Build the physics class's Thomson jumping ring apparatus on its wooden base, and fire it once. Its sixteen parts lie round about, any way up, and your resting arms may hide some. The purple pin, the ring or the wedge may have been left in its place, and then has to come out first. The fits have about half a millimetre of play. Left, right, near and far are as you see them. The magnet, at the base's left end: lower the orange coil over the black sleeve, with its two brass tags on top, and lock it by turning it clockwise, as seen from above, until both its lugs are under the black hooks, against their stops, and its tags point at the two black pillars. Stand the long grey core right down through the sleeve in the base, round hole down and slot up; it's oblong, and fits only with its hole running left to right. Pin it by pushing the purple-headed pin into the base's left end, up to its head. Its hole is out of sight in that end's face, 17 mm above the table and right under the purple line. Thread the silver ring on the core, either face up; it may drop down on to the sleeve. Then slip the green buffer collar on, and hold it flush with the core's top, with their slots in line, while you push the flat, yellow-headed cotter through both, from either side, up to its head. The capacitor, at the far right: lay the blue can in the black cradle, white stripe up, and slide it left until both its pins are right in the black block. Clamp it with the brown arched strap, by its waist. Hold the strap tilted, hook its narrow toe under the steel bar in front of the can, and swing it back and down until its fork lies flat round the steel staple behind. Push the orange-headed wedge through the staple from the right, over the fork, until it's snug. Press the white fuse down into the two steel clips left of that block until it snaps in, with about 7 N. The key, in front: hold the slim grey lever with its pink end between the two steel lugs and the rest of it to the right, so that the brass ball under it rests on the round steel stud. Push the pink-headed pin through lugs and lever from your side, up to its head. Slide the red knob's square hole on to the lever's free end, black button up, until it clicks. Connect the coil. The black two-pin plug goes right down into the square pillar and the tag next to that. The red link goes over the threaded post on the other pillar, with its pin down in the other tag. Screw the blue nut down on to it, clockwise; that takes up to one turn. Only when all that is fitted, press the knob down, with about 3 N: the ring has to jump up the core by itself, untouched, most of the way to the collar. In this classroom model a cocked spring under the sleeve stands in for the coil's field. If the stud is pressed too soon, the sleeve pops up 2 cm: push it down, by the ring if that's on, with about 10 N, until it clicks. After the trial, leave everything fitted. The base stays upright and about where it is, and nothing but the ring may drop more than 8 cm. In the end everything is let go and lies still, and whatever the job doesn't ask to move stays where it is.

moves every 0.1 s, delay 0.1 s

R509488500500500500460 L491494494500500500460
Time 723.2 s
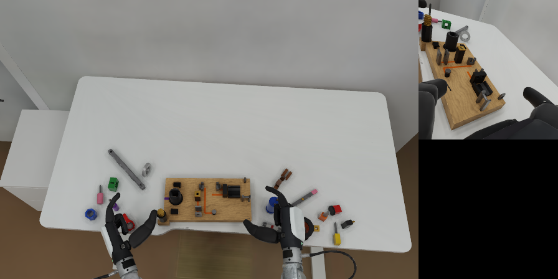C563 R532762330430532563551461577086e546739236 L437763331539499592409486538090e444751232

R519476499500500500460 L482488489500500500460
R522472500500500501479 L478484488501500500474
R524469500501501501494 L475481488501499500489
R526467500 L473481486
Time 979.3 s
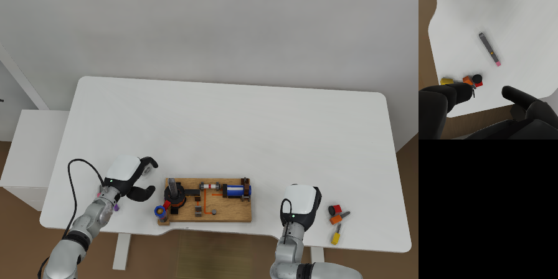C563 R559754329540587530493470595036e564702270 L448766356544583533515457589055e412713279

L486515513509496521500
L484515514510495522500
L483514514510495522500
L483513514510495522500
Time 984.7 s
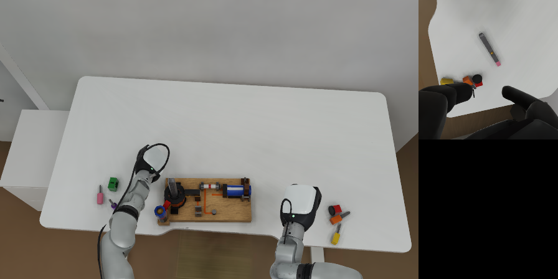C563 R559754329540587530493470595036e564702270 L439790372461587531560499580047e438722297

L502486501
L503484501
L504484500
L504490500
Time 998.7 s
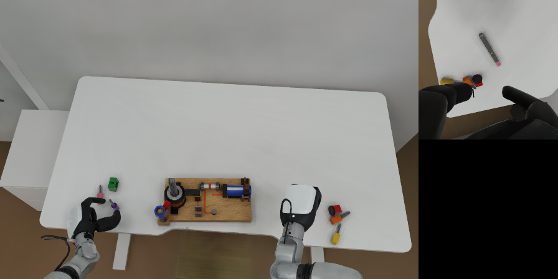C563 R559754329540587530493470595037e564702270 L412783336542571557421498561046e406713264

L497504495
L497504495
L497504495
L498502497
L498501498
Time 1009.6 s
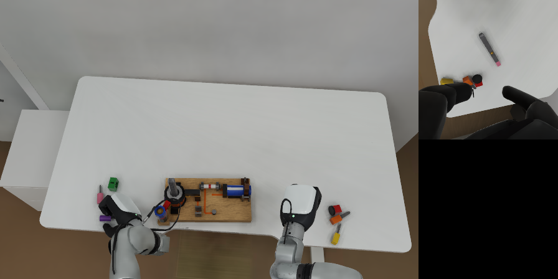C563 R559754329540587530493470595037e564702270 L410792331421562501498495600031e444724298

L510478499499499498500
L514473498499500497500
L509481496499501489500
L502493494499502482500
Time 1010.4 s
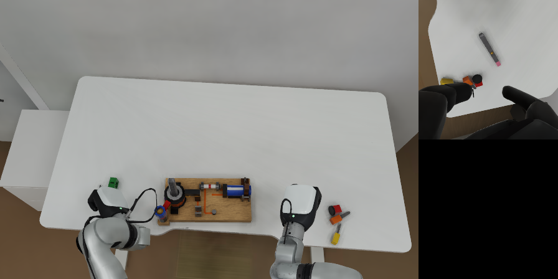C563 R559754329540587530493470595037e564702270 L408781330446584504497493600031e426703293

L504504498498507476500
L505502500499508477500
L509499504500510477500
L510497507501511478500
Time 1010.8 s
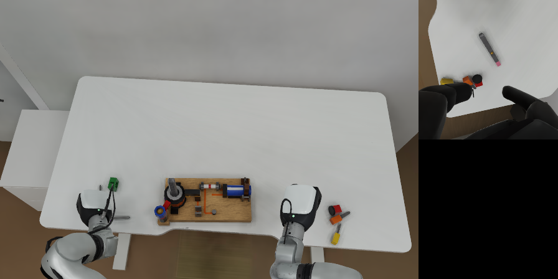C563 R559754329540587530493470595037e564702270 L405782328469595503497496600031e415698282

L506495508501511478500
L505494509502510478500
L503496505501508478500
L501496503501507478500e496513493
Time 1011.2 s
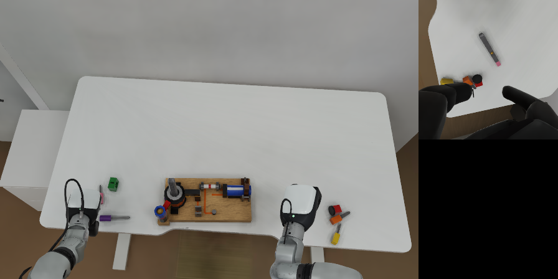C563 R559754329540587530493470595037e564702270 L404781329494600506504494600031e409699271

L502498504501505480500e498517500
L505494513504504484500
L508489521507502489500
L508491518507501493500
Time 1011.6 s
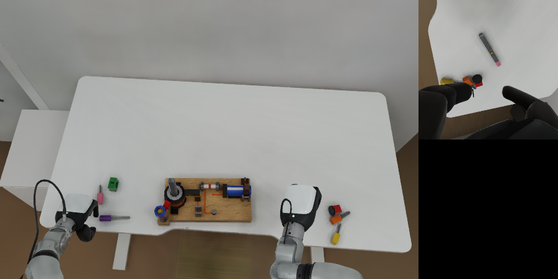C563 R559754329540587530493470595037e564702270 L403784326511599501509498600031e408703271

L506495515506499496500
L505499513504499497500
L505500512504499497500e499509500
L504497512504498497500e499507498
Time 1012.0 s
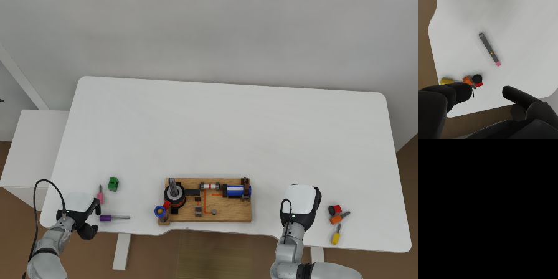C563 R559754329540587530493470595037e564702270 L404786327513599502510497599031e409705273

L504492513505499498500
L503490514505499498500
L503492510503499498500
L503493510503499498500
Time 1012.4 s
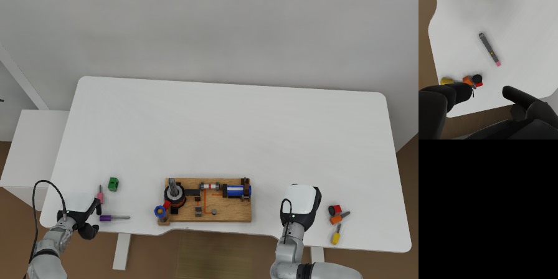C563 R559754329540587530493470595037e564702270 L403786328512599503509496599031e408707272

L503493509503499498500
L503494508503499498500
L502496505
L501498502
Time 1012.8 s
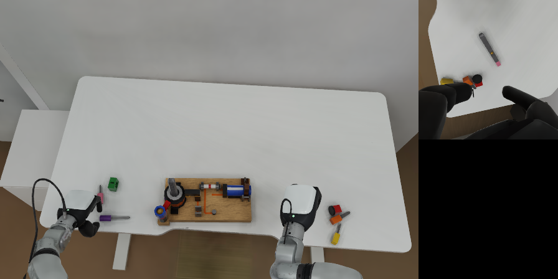C563 R559754329540587530493470595037e564702270 L404785330514599505509493599031e408707272

hold
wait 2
L502513501
L503524502500501499500
L500520503
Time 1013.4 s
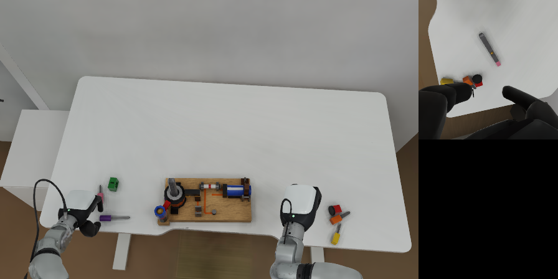C563 R559754329540587530493470595037e564702270 L406790329515599504509495599031e409709274

L497510506
L499508506
L499507503501500501490
L498502502501500501490
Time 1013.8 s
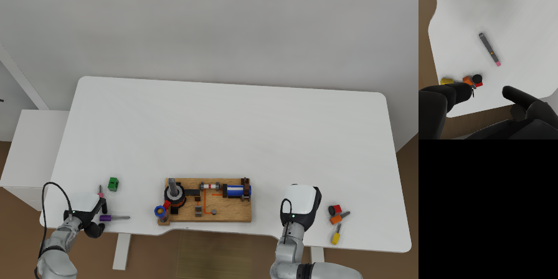C563 R559754329540587530493470595037e564702270 L406794331516599505510493599030e411714276

L498499501
L497500500
L498500500
L497500500
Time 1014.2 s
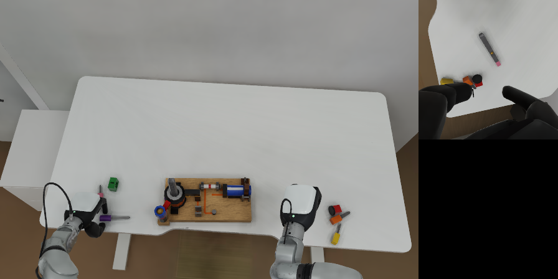C563 R559754329540587530493470595037e564702270 L406793331515599506509492599028e411714277

L499501499
L499502499
L500503499
L499503499
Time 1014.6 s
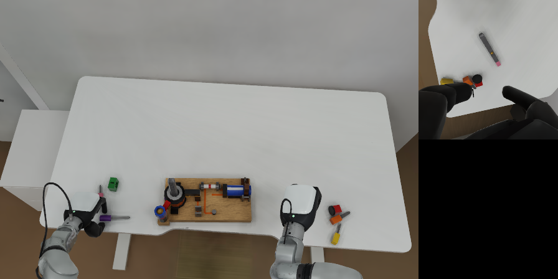C563 R559754329540587530493470595037e564702270 L406794331515599506510492599028e411714277

L499501499
hold
L500501499500500500475
L499500499500500500475
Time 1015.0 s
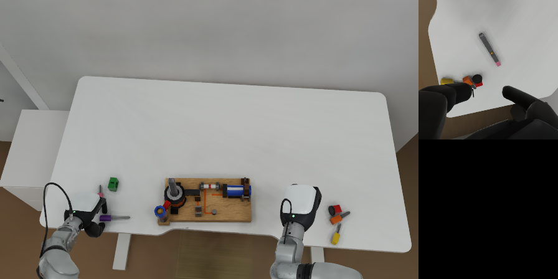C563 R559754329540587530493470595037e564702270 L406794331515599506510492599018e411714277

L499500499500500500488
L500500499500500500488
L499500499500500500488
hold
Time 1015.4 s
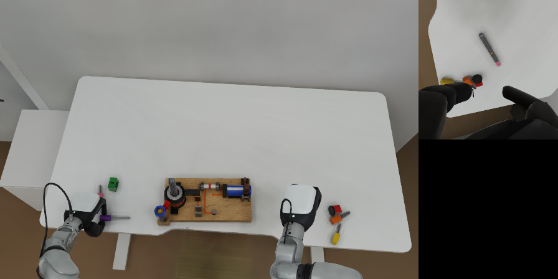C563 R559754329540587530493470595037e564702270 L406794331515599506510492599018e411714277

hold
L500498500
L500495500
L501490500
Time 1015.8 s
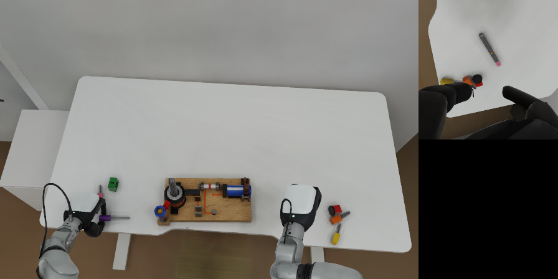C563 R559754329540587530493470595037e564702270 L405793331515599507509492599018e410713276

L502487499
L502487498
L502487498
L503492499
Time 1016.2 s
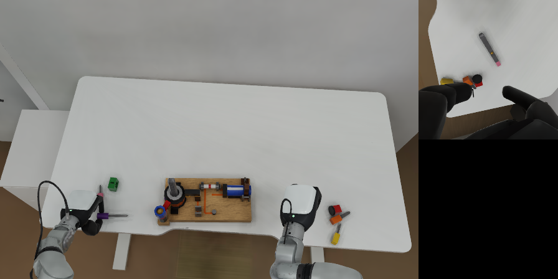C563 R559754329540587530493470595037e564702270 L405788331515599507509492599018e410710275

L504497499
L503501499
L502500500
hold
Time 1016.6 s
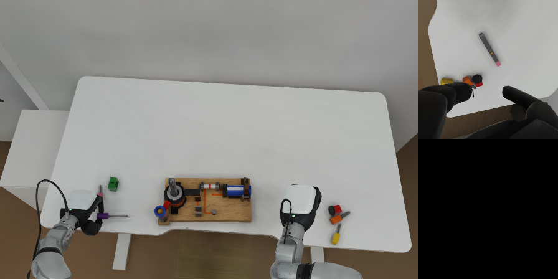C563 R559754329540587530493470595037e564702270 L405787331515599506509492599018e409709274

hold
L502499501
L502499501
L501499501
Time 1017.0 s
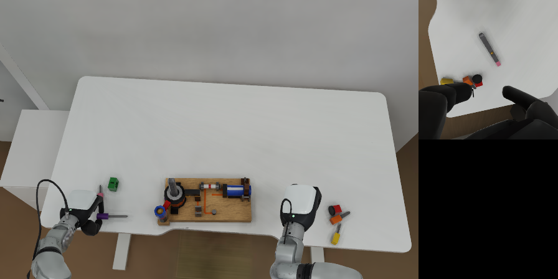C563 R559754329540587530493470595037e564702270 L406787331515599506510493599018e409709274

hold
hold
L512499510500501498490
L525499518500501497490
L525498519501501496490
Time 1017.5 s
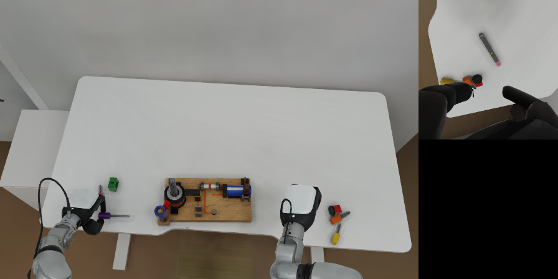C563 R559754329540587530493470595037e564702270 L410787333516599505512493599018e410709276

L528498519501500495490
L532499521501501495490
L531499521500500495490
L528498520500500495490
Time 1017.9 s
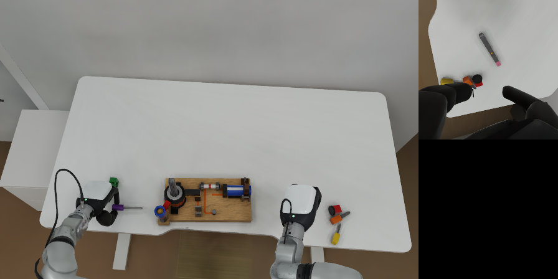C563 R559754329540587530493470595037e564702270 L421788340522598504513493599018e413710280

L525497519501500495490
L520496518501500496490
L514496515502499497490
L510502509
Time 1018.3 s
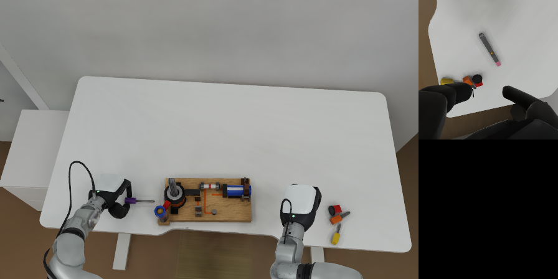C563 R559754329540587530493470595037e564702270 L428788345525597505514492599018e415712284

L508506505
L507508504
L505506504
L504503503
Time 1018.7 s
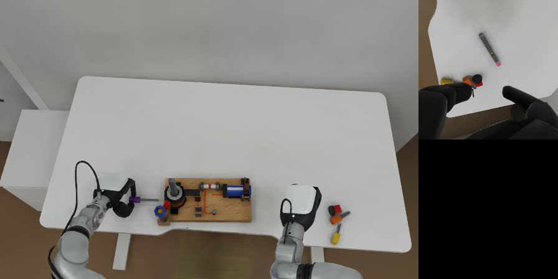C563 R559754329540587530493470595037e564702270 L430790345526597505514492599018e416713285

L503503503
L504505502
L505507502
L504504502
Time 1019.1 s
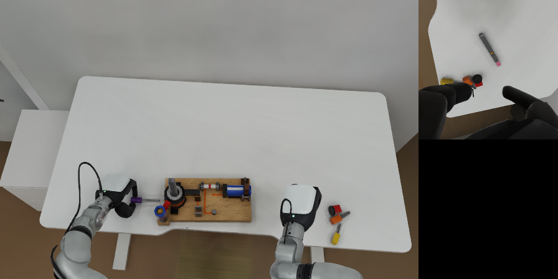C563 R559754329540587530493470595037e564702270 L430792345525597505513492599018e417714285

L503501503
L502499502
L502500502
L502499501
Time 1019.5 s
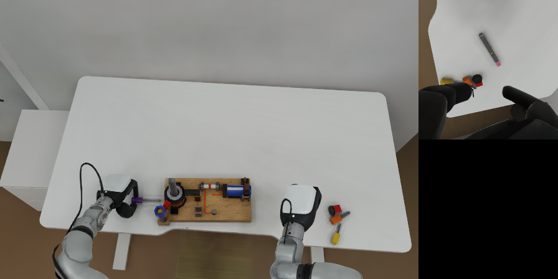C563 R559754329540587530493470595037e564702270 L431793345525597505513491599018e417715286

L502499501
hold
hold
hold
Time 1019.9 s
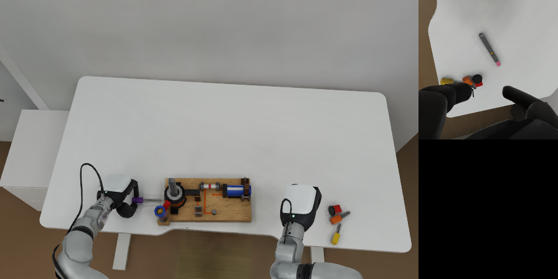C563 R559754329540587530493470595037e564702270 L431793345526596506513491599018e417715286

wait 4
L502500501
L504500501
L505500501
L507499502
L506499502
L506500501500500499490
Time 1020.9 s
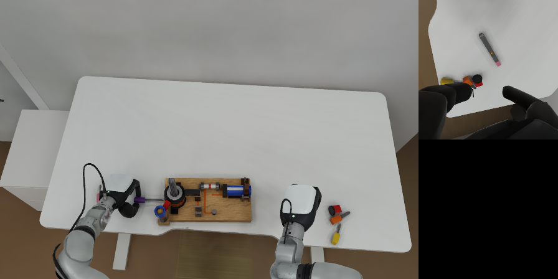C563 R559754329540587530493470595037e564702270 L433793346526596506512491599018e417715286

L506500500
L507499501
L508500500
L509500500
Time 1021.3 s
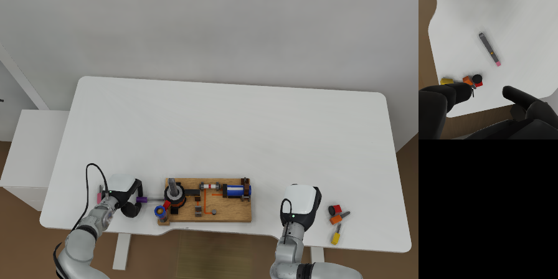C563 R559754329540587530493470595037e564702270 L435793346527596506512491599018e418714286

L509500500
L510500500
L511499500
L510499500
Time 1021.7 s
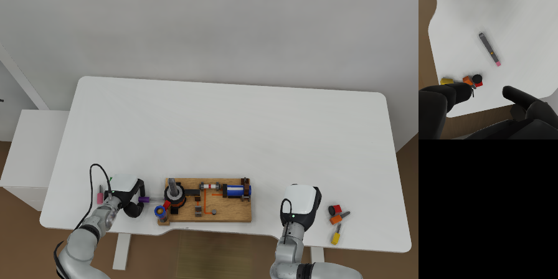C563 R559754329540587530493470595037e564702270 L437793346526596506511491599018e418714287

L510499500
L512499500
L511499500
L511499500
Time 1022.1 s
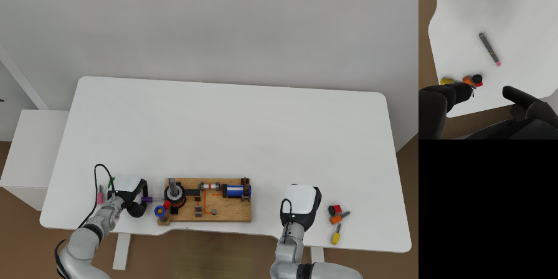C563 R559754329540587530493470595037e564702270 L439793346526596506511491599018e418714287

L511499500
L511499500
L511499500
L512499500
